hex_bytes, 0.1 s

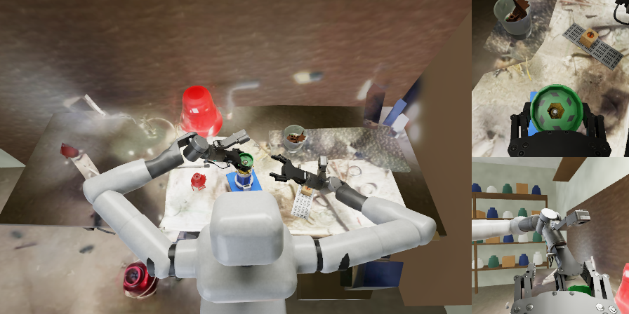R 135 818 457, -90 -42 14, 16 0 99, 68. L 31 905 531, 67 71 23, 32 0 -95, 70. Camera 1135, -1 86 52, 100 1 0

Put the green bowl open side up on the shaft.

8008008008008008000F57F080280E8008008009B7
